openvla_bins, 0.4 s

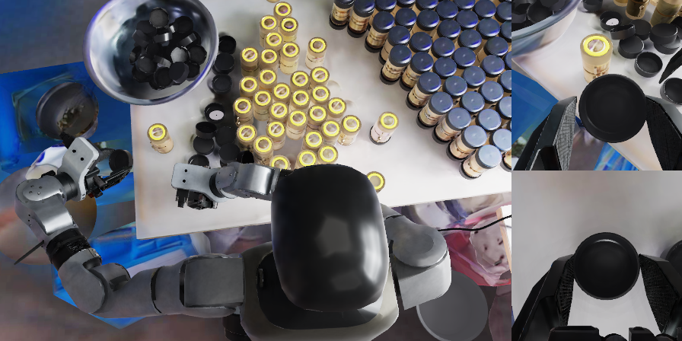R -131 46 964, -60 16 78, 12 -95 29, 46. L -256 -20 874, 58 -40 71, 73 65 -23, 46. Camera 949, -1 -29 -96

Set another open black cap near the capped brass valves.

132 119 94 131 108 127 103 128 128 128 128 128 128 103
